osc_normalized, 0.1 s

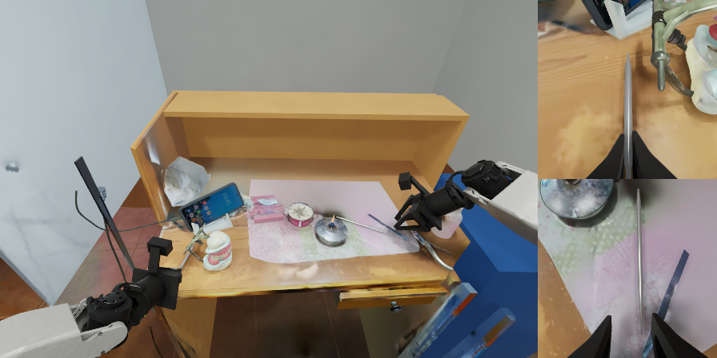R 636 -282 65, 21 53 -82, 89 -46 -7, 31. L 518 279 13, 79 -18 -59, -23 -97 -1, 6. Base. Camera 155 61 577, 79 0 -61, 0 -100 0

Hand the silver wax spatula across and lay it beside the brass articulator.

[0.005, -0.010, 0.005, -0.001, -0.006, -0.003, 0.28, 0.001, -0.003, -0.005, -0.004, -0.001, -0.005, 1.00, 0.000, 0.000, 0.000]
